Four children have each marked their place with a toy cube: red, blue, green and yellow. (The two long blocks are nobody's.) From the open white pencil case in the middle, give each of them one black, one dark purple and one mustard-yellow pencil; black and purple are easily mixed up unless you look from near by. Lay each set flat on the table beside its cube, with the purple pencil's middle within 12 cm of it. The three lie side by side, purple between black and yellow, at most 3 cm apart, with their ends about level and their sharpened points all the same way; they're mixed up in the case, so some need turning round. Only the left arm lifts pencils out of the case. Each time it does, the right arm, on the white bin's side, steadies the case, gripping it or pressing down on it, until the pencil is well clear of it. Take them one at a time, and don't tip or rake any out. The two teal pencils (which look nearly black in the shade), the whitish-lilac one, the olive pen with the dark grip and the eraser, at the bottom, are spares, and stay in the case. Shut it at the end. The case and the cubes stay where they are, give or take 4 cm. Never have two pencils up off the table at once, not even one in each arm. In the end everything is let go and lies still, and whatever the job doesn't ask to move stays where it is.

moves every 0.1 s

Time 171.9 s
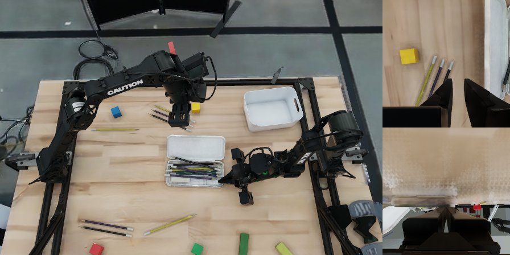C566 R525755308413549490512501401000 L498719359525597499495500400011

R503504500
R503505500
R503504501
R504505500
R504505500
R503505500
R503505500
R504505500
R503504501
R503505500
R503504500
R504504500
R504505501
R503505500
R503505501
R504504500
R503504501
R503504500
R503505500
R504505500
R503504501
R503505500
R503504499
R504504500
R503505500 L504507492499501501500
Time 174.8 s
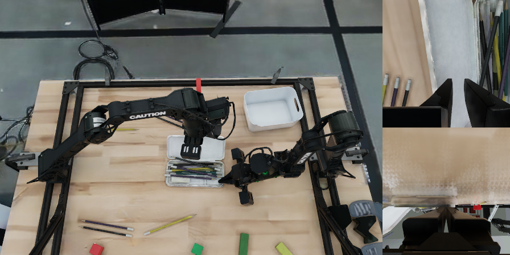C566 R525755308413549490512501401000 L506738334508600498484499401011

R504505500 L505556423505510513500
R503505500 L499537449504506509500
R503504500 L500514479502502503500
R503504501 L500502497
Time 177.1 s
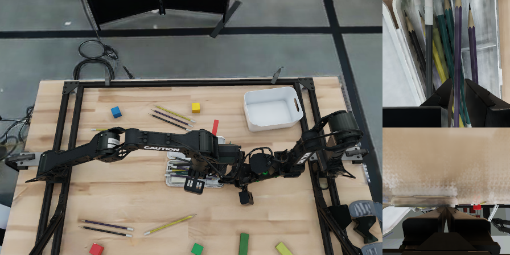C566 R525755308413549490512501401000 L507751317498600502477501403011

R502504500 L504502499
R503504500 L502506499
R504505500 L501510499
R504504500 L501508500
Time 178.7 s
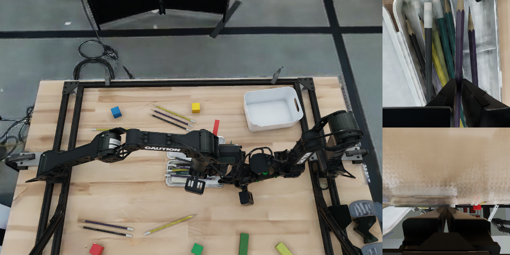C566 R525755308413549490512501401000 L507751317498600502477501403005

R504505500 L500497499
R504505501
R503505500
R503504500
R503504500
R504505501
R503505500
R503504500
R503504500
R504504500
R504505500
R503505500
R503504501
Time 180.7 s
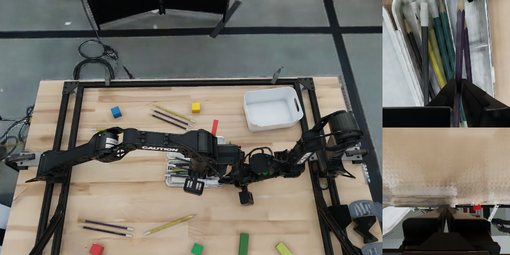C566 R525755308413549490512501401000 L506748315499600501477501403005

R503504501 L495488491499500497495
R504505500 L495488492
R503504500 L497491495
R503505500 L496492494500500498495
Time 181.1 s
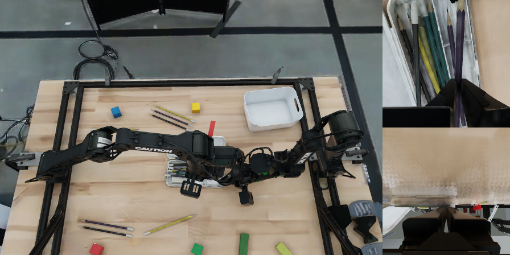C566 R525755308413549490512501401000 L505744312502600501477501403005

R503504500 L496490493499500497495
R503504500 L496488492499499497495
R503505500 L495488492
R503505501 L495489492499500498495
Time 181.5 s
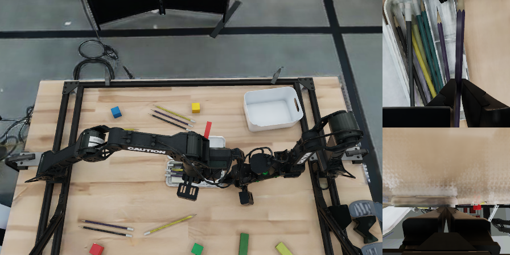C566 R525755308413549490512501401000 L503740309505600499477501403005

R503504500 L496492495
R504505500 L496492495500500498495
R504505501 L496489493500500498495
R504505500 L495488491499500498495
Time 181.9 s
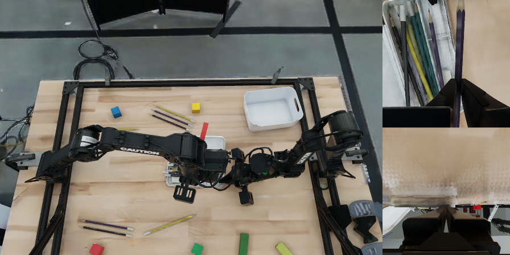C566 R525755308413549490512501401000 L502736306508600499477501403005

R503504500 L495488493499500498495
R503504500 L495489492499500498495
R503504500 L497492495
R503504500 L499496498
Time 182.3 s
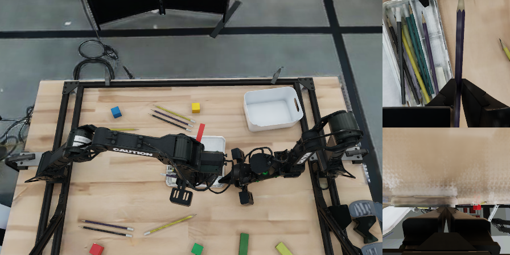C566 R525755308413549490512501401000 L500732304510599498477500403005

R503505500
R503504501
R503504501
R503505501
R503504500
R503504500
R504504500
R504505501
R503505500
R502504500
R503504500
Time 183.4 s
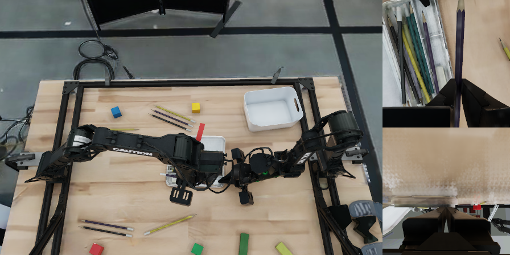C566 R525755308413549490512501401000 L500732304510599498477500403005

R503504500
R503504500 L499501498500499500495
R504505501 L498505492500497500495
R504505500 L497509486499493501495
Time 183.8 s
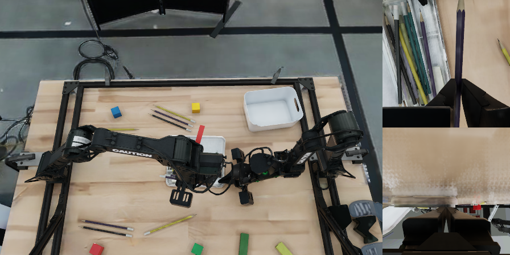C566 R525755308413549490512501401000 L500733302510599498480500402005

R503505500 L496513479499490503495
R503505501 L494517474499488504495
R503504500 L492519470499486504495
R504505500 L489521467499484504495
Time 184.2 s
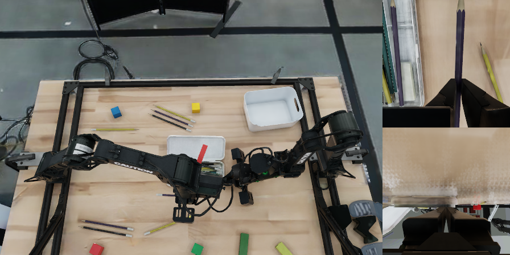C566 R525755308413549490512501401000 L498739293506600498495498400005

R504505500 L487522466500483504495
R503505500 L486523467500483504495
R503504500 L486521468501484503495
R503504501 L485520470501485503495
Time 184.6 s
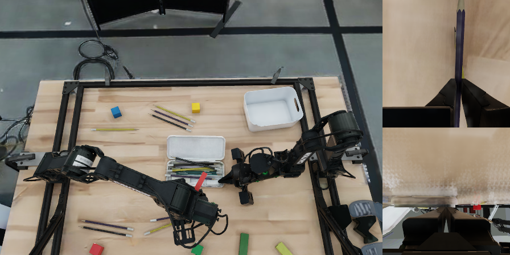C566 R525755308413549490512501401000 L493748278502600500521499402005

R503505501 L486517475501487503495
R503504500 L487515480501489502495
R504504500 L490511485501492502495
R504505500 L494507491501495501495
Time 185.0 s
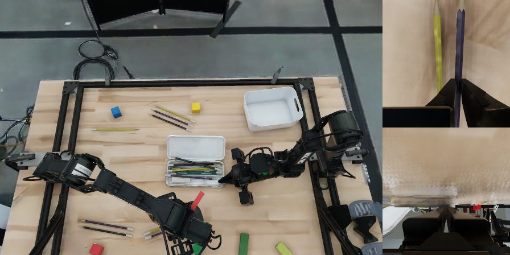C566 R525755308413549490512501401000 L488753270499600501534502406005

R504505500 L498502497
R503504500
R503504500
R503504500
R503504500
R503504500
R503504500
R503505501
R503504501
R503504500
R503504499
R503505500
R504505501
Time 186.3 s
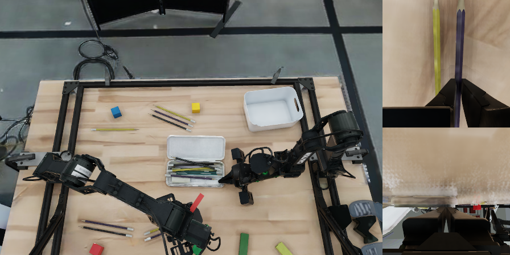C566 R525755308413549490512501401000 L488754269498600502536502407005

R504504500
R503505501
R503504500
R504505500
R503504500 L500504500
R503504500 L500506499
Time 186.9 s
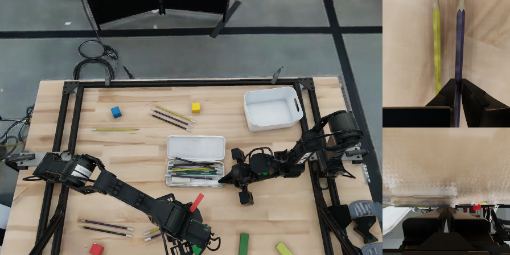C566 R525755308413549490512501401000 L488755270498600502536502407005

R503504500 L500507500
R503504501 L500506500
R503504501 L500504500
R503505501 L501502499
